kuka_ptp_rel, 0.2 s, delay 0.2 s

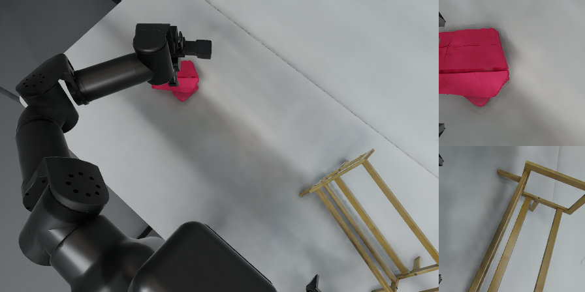R joints 55 -8 -24 -134 -9 24 30, 246 -330 144, 77 22 -60, 27 -96 -1, 107. L joints -28 61 -39 -97 -12 63 -69, 428 462 153, 7 3 -100, -76 -64 -7, 99. Camera 174 48 1052, 17 15 -98, 66 -75 0

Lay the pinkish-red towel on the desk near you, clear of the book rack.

L: PTP_REL {A1 0.24, A2 -0.04, A3 0.12, A4 0.07, A5 0.13, A6 -0.13, A7 0.21}
L: GRIP(100.1)
